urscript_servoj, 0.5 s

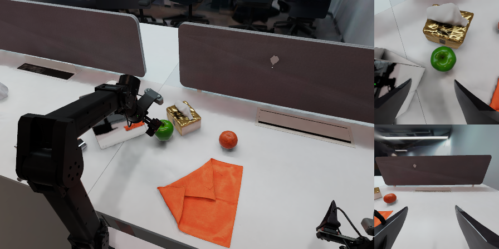R joints -3 2 1 5 -4 1, 246 -296 180, 100 2 3, 2 -100 1, 88. L joints 10 94 75 -39 9 29, 417 326 118, 48 -10 -87, -37 -92 -10, 87. Camera -72 19 697, 66 21 -73, 30 -95 0
servoj([-0.0553, 0.0289, 0.0103, 0.0822, -0.0729, 0.0109]) # right
rq_move(0) # right
servoj([0.1768, 1.6490, 1.3035, -0.6799, 0.1546, 0.4978]) # left
rq_move(4) # left

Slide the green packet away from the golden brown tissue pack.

servoj([0.1249, 1.7466, 1.4155, -0.7603, 0.1367, 0.3643]) # left
rq_move(0) # left
